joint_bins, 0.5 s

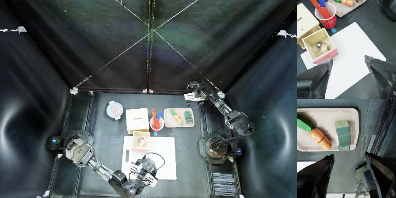R joints -63 -1 17 5 83 22, 261 -315 147, -18 -1 -98, 7 -100 0, 52. L joints -32 27 -39 46 99 -84, -130 -12 282, 61 -36 -70, -51 -86 -1, 56. Camera -214 10 1241, 43 -1 -90, 2 -100 2

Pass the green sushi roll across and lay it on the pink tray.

done
